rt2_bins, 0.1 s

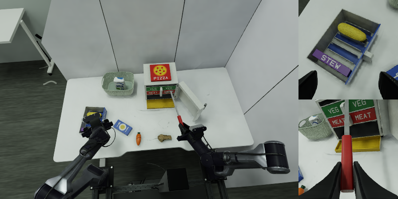R 209 -146 167, 87 39 -30, 28 -90 -35, 14. L 237 310 170, 53 34 -78, 39 -91 -13, 78. Camera -99 32 1038, 48 -1 -88, -7 -100 -2

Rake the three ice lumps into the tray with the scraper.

0 126 130 113 110 135 122 255 128 131 129 125 127 134 54
